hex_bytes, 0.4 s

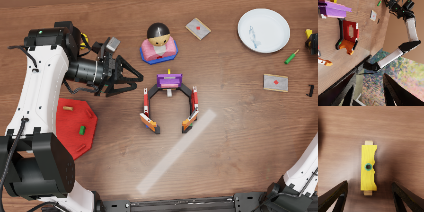R 540 833 520, -6 87 49, 99 0 11, 63. L -68 604 273, 89 46 -2, 45 -88 13, 39. Camera 850, -2 94 33, 100 2 0

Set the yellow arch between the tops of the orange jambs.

8038028067F37FE817C05800800800800800800939
